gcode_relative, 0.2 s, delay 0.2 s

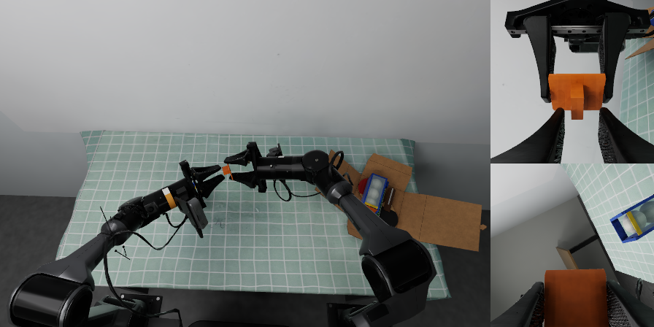R 342 38 275, 15 93 -34, -44 -24 -86, 45. L 328 77 266, 55 -83 -4, -44 -25 -86, 26. Camera -7 -4 911, 50 1 -87, 3 -100 0

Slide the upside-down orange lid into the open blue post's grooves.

T1 G91 G1 X0.0 Y0.0 Z0.0 A0.0 B0.0 C0.0 S0.0
T2 G91 G1 X0.6 Y-1.7 Z0.3 A0.0 B0.0 C0.0 S25.7
